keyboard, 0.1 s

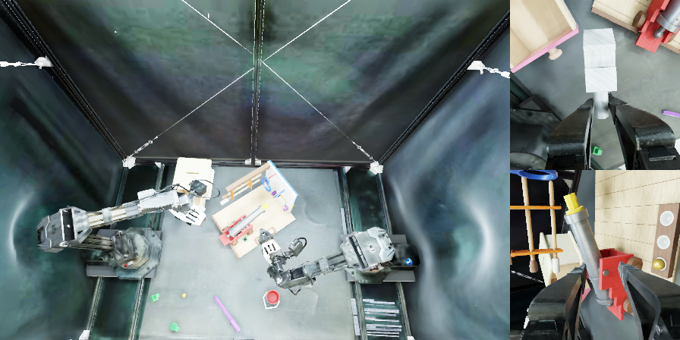R 61 1122 274, -24 47 85, 31 87 -39, 33. L -216 1061 308, 8 100 1, 87 -7 -49, 13. Camera 1248, 2 90 44, 100 -2 0

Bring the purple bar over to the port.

R> a2 f2 s14 k2 e1 j1 L> a3 r1 w8 k1 q2 j1 x13
